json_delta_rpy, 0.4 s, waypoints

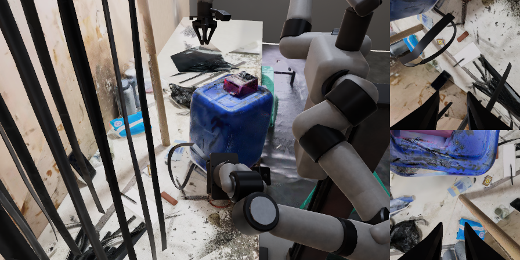R 400 -290 494, -7 30 -95, 57 80 21, 23. L 280 280 373, 36 -52 -77, -17 78 -60, 30. Camera 229 766 920, 15 -77 -62, -98 -19 0

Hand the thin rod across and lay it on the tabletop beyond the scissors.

{"right": {"position": {"x": -54.8, "y": 24.7, "z": 12.3}, "rotation": {"roll": -5.8, "pitch": 7.4, "yaw": -17.6}}, "left": {"position": {"x": -0.7, "y": -21.8, "z": -43.4}, "rotation": {"roll": -2.5, "pitch": 12.6, "yaw": -1.1}}}
